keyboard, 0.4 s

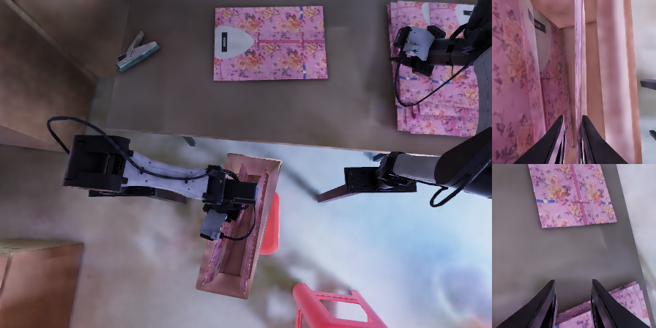R 373 645 427, -51 71 48, 22 -43 87, 33. L -81 849 7, 4 91 -41, -94 17 29, 17. Camera 849, -3 98 20, 100 3 0

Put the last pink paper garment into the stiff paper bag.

L> r60 w3
